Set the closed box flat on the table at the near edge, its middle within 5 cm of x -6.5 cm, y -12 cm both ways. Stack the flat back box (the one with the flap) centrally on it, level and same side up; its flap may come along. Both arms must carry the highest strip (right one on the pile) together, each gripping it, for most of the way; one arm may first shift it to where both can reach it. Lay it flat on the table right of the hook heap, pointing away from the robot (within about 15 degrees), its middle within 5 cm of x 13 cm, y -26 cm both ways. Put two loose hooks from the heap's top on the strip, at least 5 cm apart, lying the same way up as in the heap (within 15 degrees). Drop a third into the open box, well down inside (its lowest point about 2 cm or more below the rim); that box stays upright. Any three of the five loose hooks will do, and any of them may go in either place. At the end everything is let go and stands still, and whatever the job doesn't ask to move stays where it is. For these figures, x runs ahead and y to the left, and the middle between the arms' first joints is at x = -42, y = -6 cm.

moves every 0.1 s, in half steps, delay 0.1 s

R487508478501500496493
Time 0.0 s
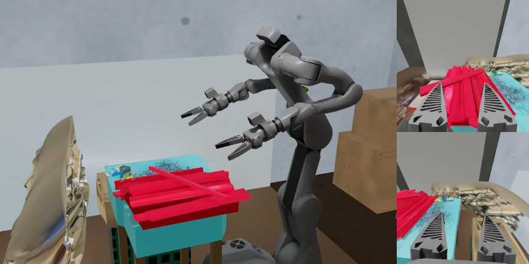C520 R481674756414540468465501594118e636623793 L522667634411533468466501594119e676619695

R472514454502500494493
R461510438502500494483
R457508435502500494487
R454508435504500495494
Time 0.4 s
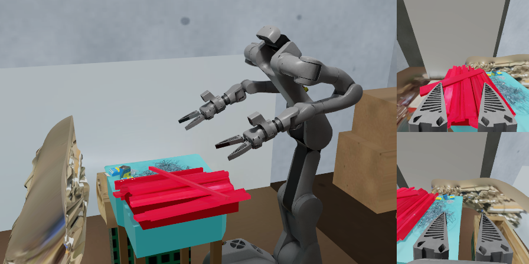C520 R476678746416545469466501594098e630633791 L522667634411533468466501594119e676619695

R467498460
R469500462501498498488
R467514448503500492488
R458514436503500492494
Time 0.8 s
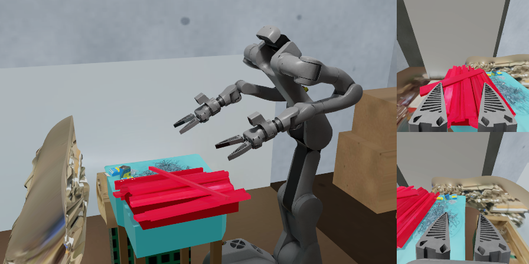C520 R470681735419550470465501594085e618647786 L522667634411533468466501594119e676619695

R467500460
R466502462501500498488
R464512448502500494488
R458512436503500492494
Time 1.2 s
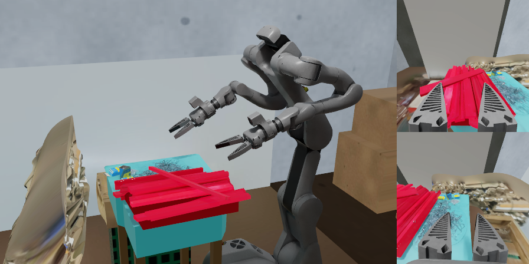C520 R465684727421553470465501594072e608655779 L522667634411533468466501594119e676619695

R469502459
R469502459501502496488
R466512449502502494488
R458512436503500492494
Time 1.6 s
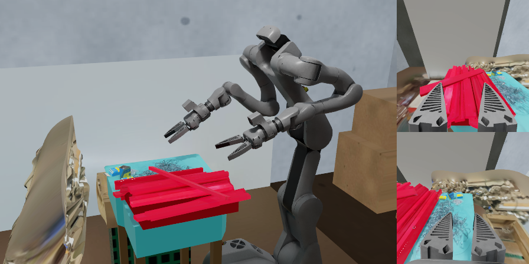C520 R459686718423557472466501594059e596661769 L522667634411533468466501594119e676619695

R471504458
R470502457501500496488
R465512446502500494488
R461512433502500491494
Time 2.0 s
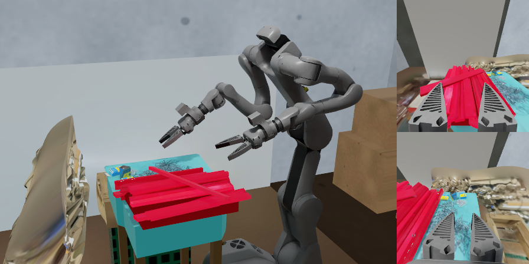C520 R453689709426561473466500594046e586662758 L522667634411533468466501594119e676619695

R473502457
R475502454501500496488
R469512442503500492488
R464512428502498491494
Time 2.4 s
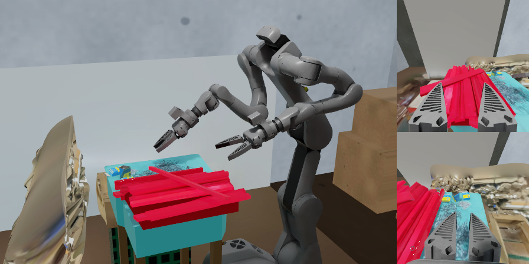C520 R447692700428565475467499594034e579659747 L522667634411533468466501594119e676619695

R477502448499498494500
R474504455499500494488
R467514450503502492488
R460512437503500492494
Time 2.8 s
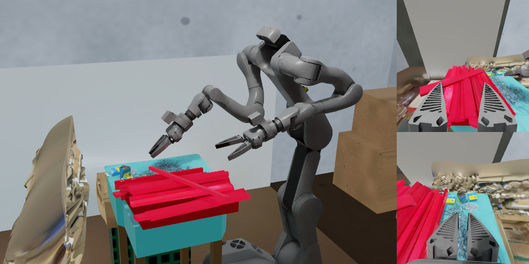C520 R442695690432569476466500594021e571654738 L522667634411533468466501594119e676619695

R471500456
R470500460501500496488
R471510453502500494488
R467506455502500494494
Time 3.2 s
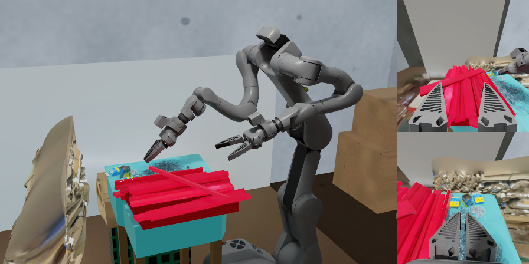C520 R437698680436573476466500594008e562651733 L522667634411533468466501594119e676619695

R469500462
R476496475501502498500
R482498477
R483498480
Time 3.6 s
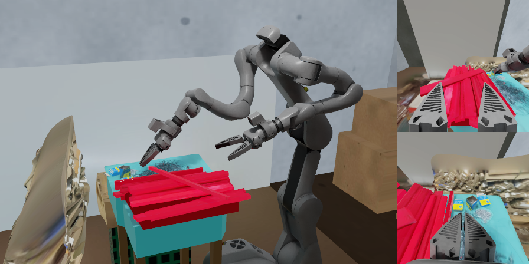C520 R433700675437575478466500594008e554649731 L522667634411533468466501594119e676619695

R484498481498500499500
R488498483e469496502
R488496486501500498500e471498506
R485498494
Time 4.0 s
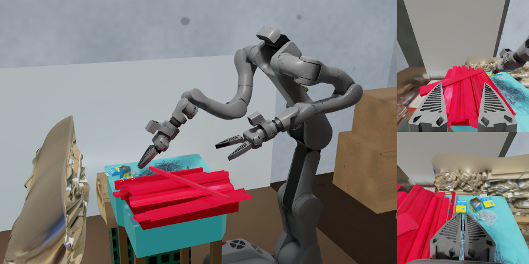C520 R432701672439576478466501594008e550648730 L522667634411533468466501594119e676619695

R487494490
R490496490
R491498488
R493496490e477504510
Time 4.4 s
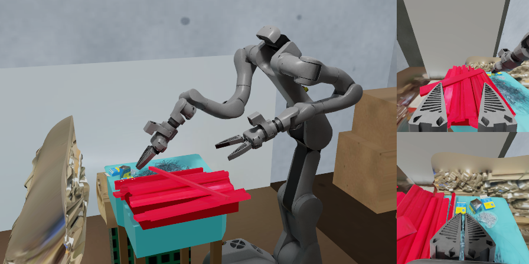C520 R431701669439576478466500594008e547648731 L522667634411533468466501594119e676619695

R495494494e479504512
R489494504
R496496499
R497496498
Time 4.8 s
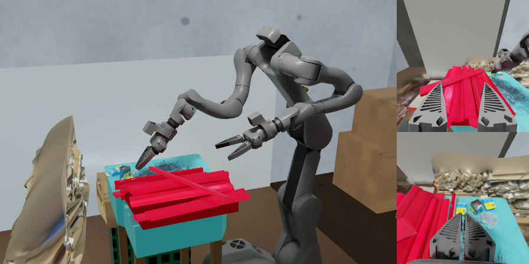C520 R430701670439576478466500594008e545648732 L522667634411533468466501594119e676619695

R498496496
R498496496
R498496496
R498496496
R498496496
R498496496
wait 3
R477506488501500496500
R451514475502500491500
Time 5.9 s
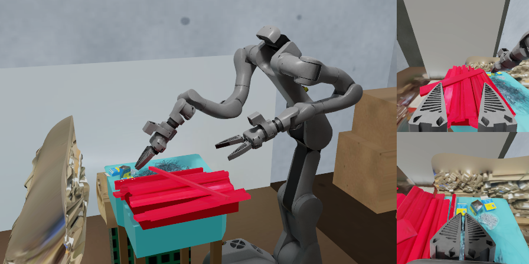C520 R429702669439577478466500594008e542646731 L522667634411533468466501594119e676619695

R434516471502500491500
R432514467502500491500
R434516471502502494500e410436493
R436522475502502497500e420440500
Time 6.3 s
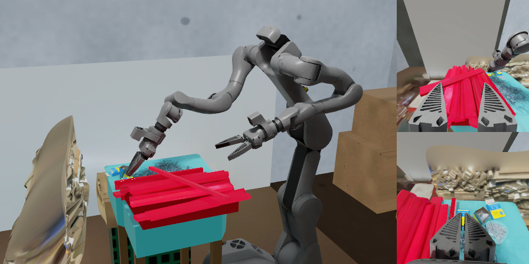C520 R418707661445581479466502594008e529636727 L522667634411533468466501594119e676619695

R432534491
R454520498
R476518502
R482524501
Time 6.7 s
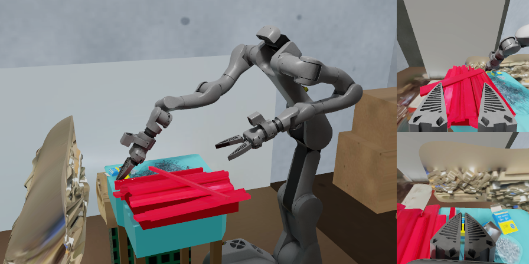C520 R409712659445581480467501594008e519626726 L522667634411533468466501594119e676619695

R489516502
R498504503
R508500503
R515502506
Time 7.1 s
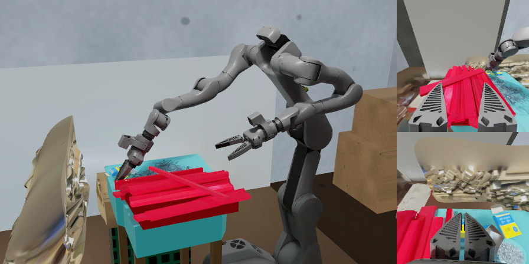C520 R407712659444581480467501594008e517624726 L522667634411533468466501594119e676619695

R530512513
R536514515e519560532
R536516512e514552531
R522514524
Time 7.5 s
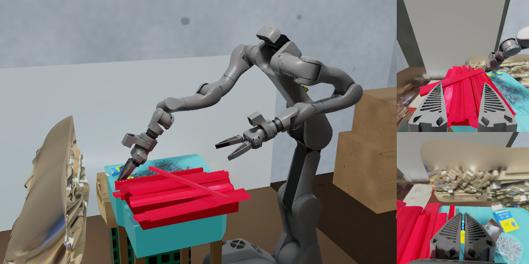C520 R412712660444580480467501594008e520632729 L522667634411533468466501594119e676619695

R516514515
R514514505
R506486505
R502460504500498497500
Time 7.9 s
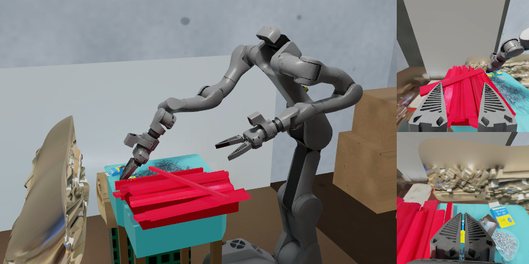C520 R413712662444581481467500594008e521635731 L522667634411533468466501594119e676619695

R500448503500488497500
R499446504503480500500
R500464513503472502507
R505482514503466502507
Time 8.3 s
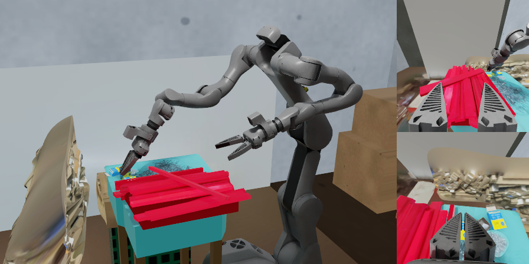C520 R414702661447581474455500589011e518636735 L522667634411533468466501594119e676619695

R508498523506464502512
R507500528506464502509
R501494526506464502514e445502583
R498492529508464503510e439490587
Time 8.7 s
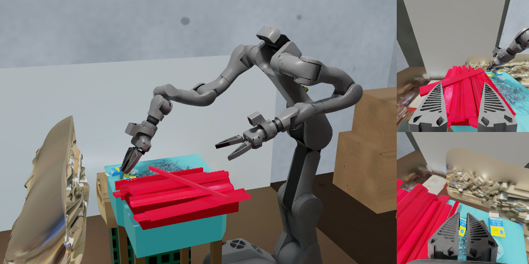C520 R418702663457582462432498573026e510638748 L522667634411533468466501594119e676619695

R485484534505466506514
R488480526504466505510
R491482526504466505514
R488480523504466505510
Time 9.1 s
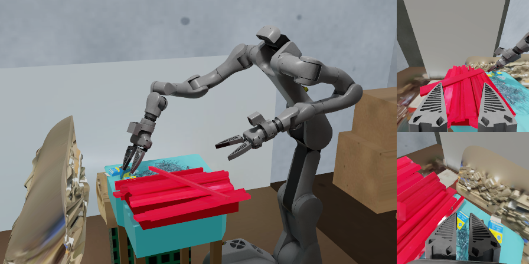C520 R420702666466583455415495553042e501635762 L522667634411533468466501594119e676619695

R489480522504466505513
R487478520504466508509
R490480520502464507514
R495480516504464505510e473456535
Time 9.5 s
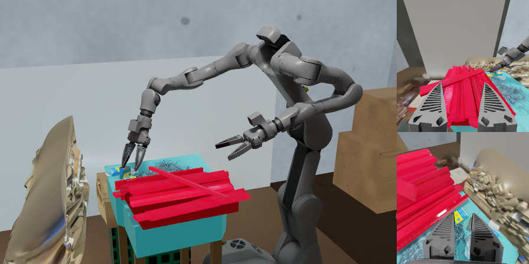C520 R422701669478583449405492529058e494628772 L522667634411533468466501594119e676619695

R492480517504464505514
R490476513502466507510
R488482509501480506506
R494488508500484503510
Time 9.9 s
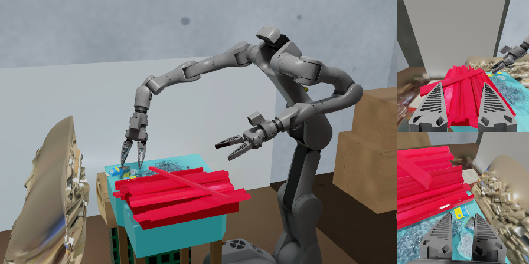C520 R422698672487584447401489507072e491622776 L522667634411533468466501594119e676619695

R501494508503478502509
R500492510503476502505
R499490502500486503500
R499492502500486503506
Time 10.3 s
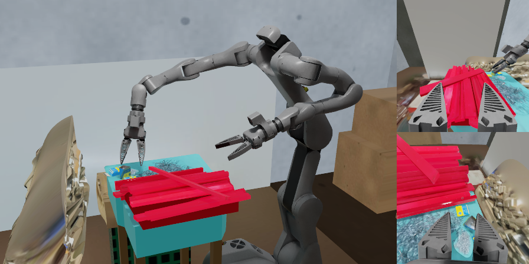C520 R422697673493584447401488494080e490619775 L522667634411533468466501594119e676619695

R504496505503480502506
R500496503502486501500
R500496497
hold
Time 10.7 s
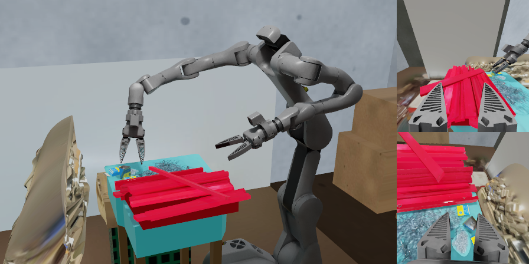C520 R423697674497585447402488486085e490618774 L522667634411533468466501594119e676619695

hold
hold
R502520487506500502492
R503538472510502503492
R505554464509504502495
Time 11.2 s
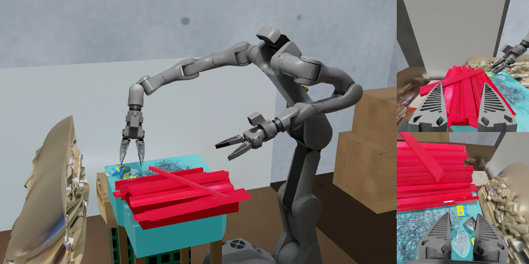C520 R423700672496586450402487486076e490619770 L522667634411533468466501594119e676619695

R506560459507504500500
R510550473
R514542475
R508542479
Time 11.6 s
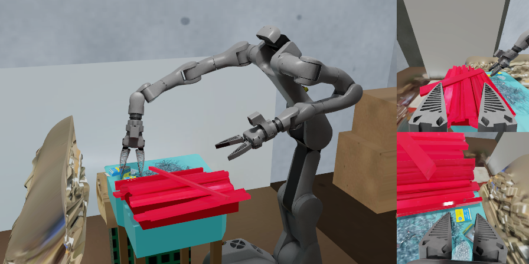C520 R423708666495588452402487487076e493621759 L522667634411533468466501594119e676619695

R508538483
R508526489
R508518496
R507514500
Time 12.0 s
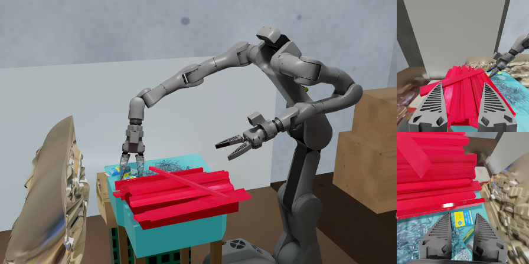C520 R423713663495588452402487487076e496622753 L522667634411533468466501594119e676619695

R506512502
R506510502
R506508502501498498460
R506508502501498498460
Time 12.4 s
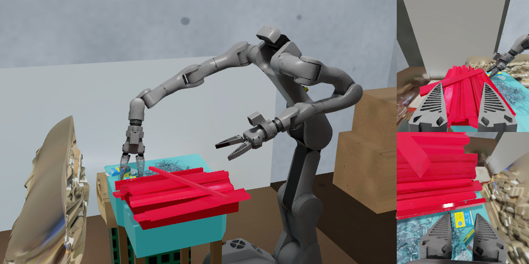C520 R423713664495588452402487487057e496623752 L522667634411533468466501594119e676619695

R504506501500500500460
R504504501500500500460e500506507
R504508505501502498460
R504508505501502498460
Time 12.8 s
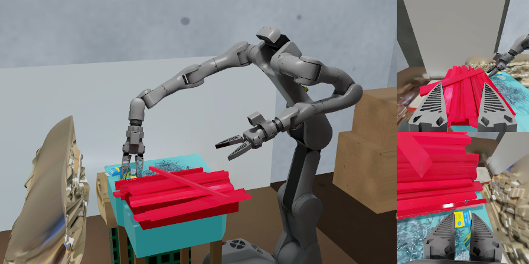C520 R423713663495588452402487486050e496623753 L522667634411533468466501594119e676619695

R504480508
R504450511
R518436526
R535436537
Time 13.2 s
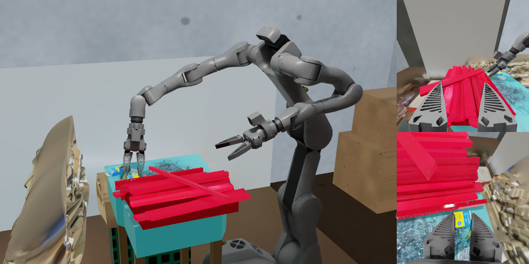C520 R428705666496588453402487486050e493622764 L522667634411533468466501594119e676619695

R549464547
R554486548
R564502548501500498490
R543506535
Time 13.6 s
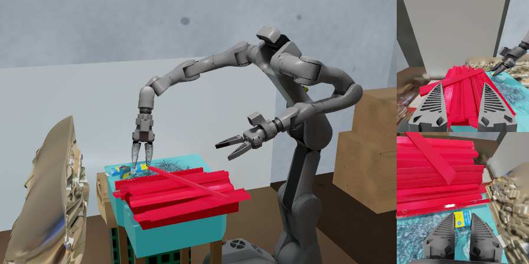C520 R437701672495588452402487485050e491621778 L522667634411533468466501594119e676619695

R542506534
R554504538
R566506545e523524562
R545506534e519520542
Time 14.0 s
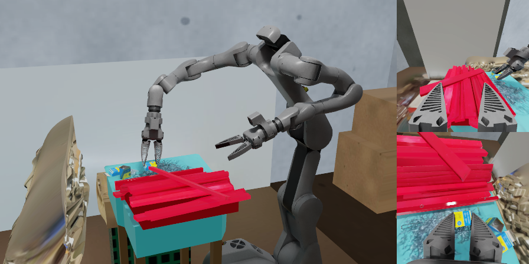C520 R447700678495588452402487485045e493623789 L522667634411533468466501594119e676619695

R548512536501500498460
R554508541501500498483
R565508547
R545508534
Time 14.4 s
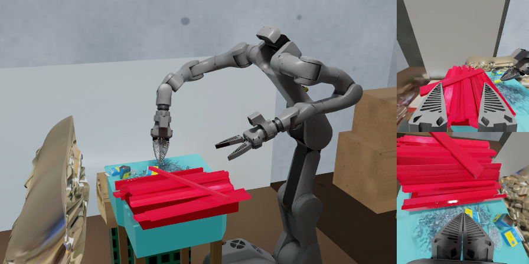C520 R457701684496588452402487485000e496625796 L522667634411533468466501594119e676619695

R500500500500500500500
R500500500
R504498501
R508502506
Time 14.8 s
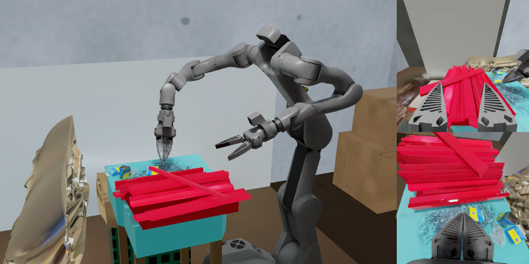C520 R459701685496588452402486484000e497626799 L522667634411533468466501594119e676619695

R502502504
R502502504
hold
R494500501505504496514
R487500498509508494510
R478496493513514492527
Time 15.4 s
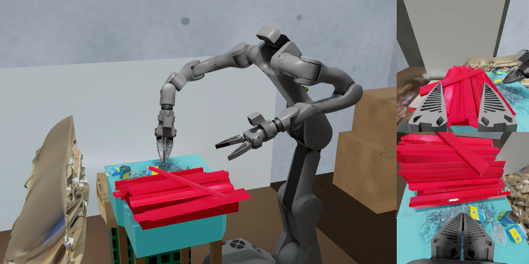C520 R457701686496589455402488486009e496625796 L522667634411533468466501594119e676619695

R473496492516516492519
R470494490517516490529
R473492490516514492521
R482490491511510496511
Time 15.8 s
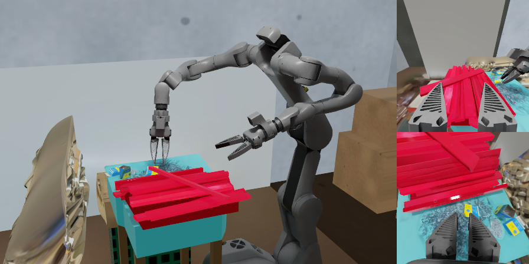C520 R452701685497594466400495496044e492622784 L522667634411533468466501594119e676619695

R486492492508508496521
R485498496509508494520
R485496496509508494511e487468460
R485494496507506498500e488468469
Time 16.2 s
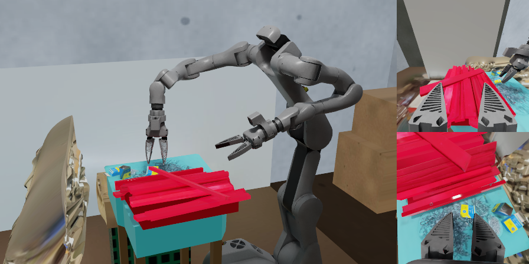C520 R449701684499596472400500502064e490618775 L522667634411533468466501594119e676619695

R485488494504504501500
R488492493503504500511
R492498497505506496511
R493500500508506496506
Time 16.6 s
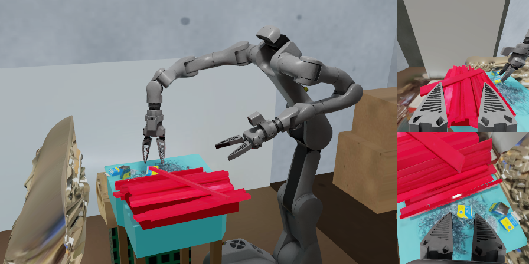C520 R447700683499597474400500504074e489615771 L522667634411533468466501594119e676619695

R494498498507504498500
R494496498
R497498500e496486499
Re495490504
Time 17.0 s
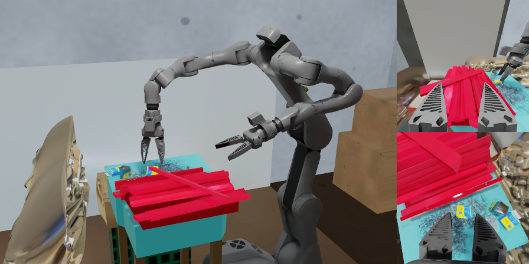C520 R447701683500597478400501506074e488613767 L522667634411533468466501594119e676619695

R496494499
R498496499
R498496499
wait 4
R499512494
R499526492
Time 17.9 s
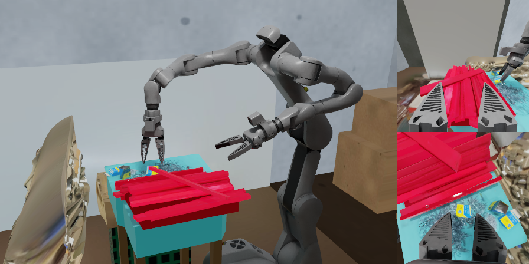C520 R446700683499597477400501506074e488613767 L522667634411533468466501594119e676619695

R501542488500500500494
R504550488500500500494
R506546492
R506536495
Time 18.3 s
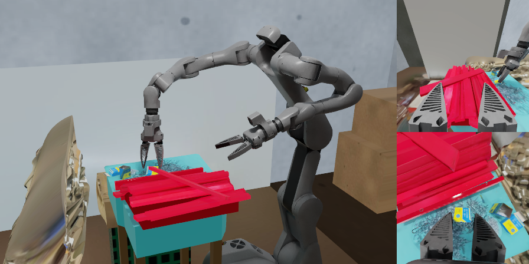C520 R445707680499597476400501507068e489615765 L522667634411533468466501594119e676619695

R504524498e502500494
R504514501e500496497
R498500499500500500460
R500498497500500500460
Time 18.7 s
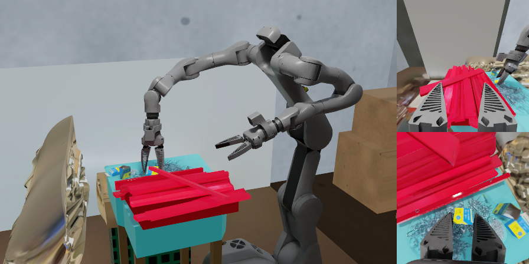C520 R446710680499597477400501507054e490616764 L522667634411533468466501594119e676619695

R501500498500500500460
R501500498500500500460
R501500498500500500460
R506478502
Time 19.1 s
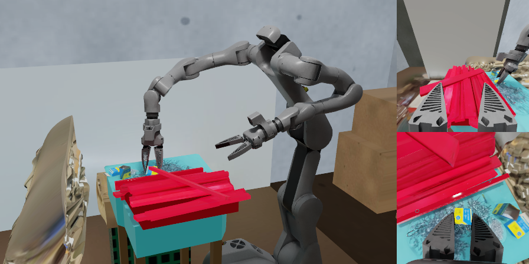C520 R445710680499597477400501507054e489615765 L522667634411533468466501594119e676619695

R510454503
R526444515493494500490
R542450527487488498490
R552478544484484495490
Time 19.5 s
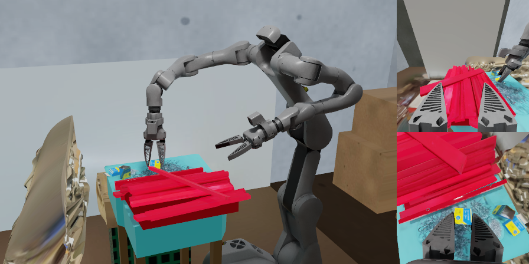C520 R451700682501596472400501501054e489614773 L522667634411533468466501594119e676619695

R559500547481484496490
R559508542482486494490
R559510542484484495490e524506598
R564508541482482494490e531504598
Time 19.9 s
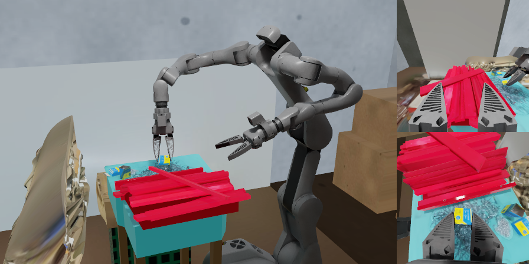C520 R462699689507592460401503489054e491615794 L522667634411533468466501594119e676619695

R559510542484484495490
R557512543484486495490
R563512545482484494490
R560514543485484494490
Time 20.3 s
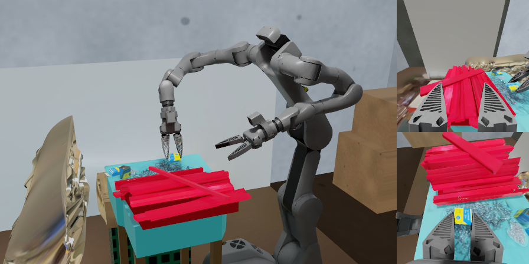C520 R473699695515585450403504476054e498615810 L522667634411533468466501594119e676619695

R560514543484484495490
R565512544484482495490
R562512544485484494490
R561510541484486495490
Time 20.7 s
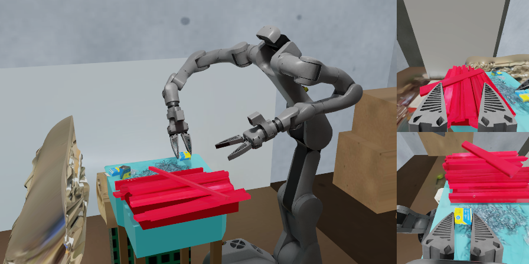C520 R484700703524578443407503464054e507616822 L522667634411533468466501594119e676619695

R566512542481484496490
R561512541484484495490e547510538
R552528537488486496490e536516525
R546540532491490496490
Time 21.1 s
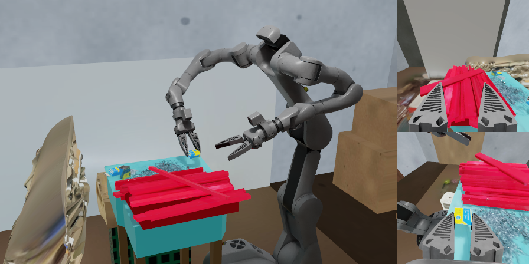C520 R495701709532570437411499454054e514616830 L522667634411533468466501594119e676619695

R539536525494492495490
R522536514498496496490
R511536508
R510534503
